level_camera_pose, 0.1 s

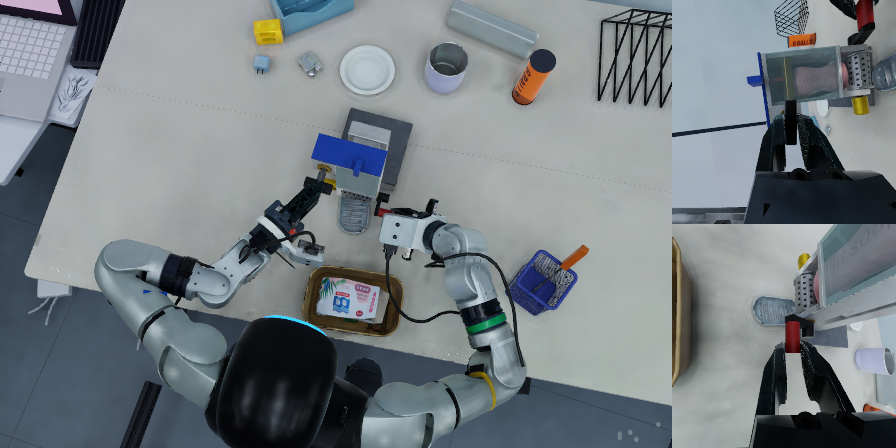R 98 1043 324, -53 68 51, 21 -47 85, 15. L -32 936 335, 68 6 73, -11 99 2, 12. Camera 1130, 0 96 28, 100 0 0
R524761331447568551521453585015 L492734334568506573489599502012

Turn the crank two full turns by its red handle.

R525756336447565554522449583000 L492734334568506573489599502000
